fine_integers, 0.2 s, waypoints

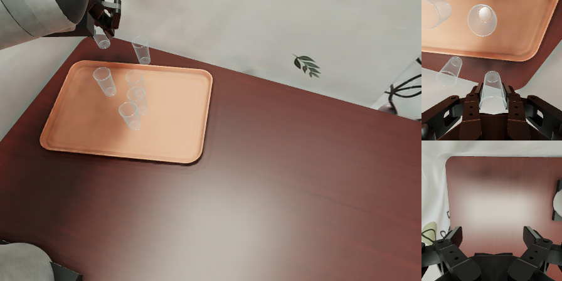R 328 -309 316, 0 0 -100, -100 -1 0, 85. L 451 397 83, 34 12 -93, -35 94 -1, 28. Camera 89 29 494, 45 18 -88, 35 -94 -1
32778,-30853,31645,-22316,22061,6,8492,45059,39705,8250,-4984,27311,807,2763

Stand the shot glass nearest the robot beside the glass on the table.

32776,-30854,31643,-22317,22061,6,8494,46193,39909,5223,-5008,27456,940,2737
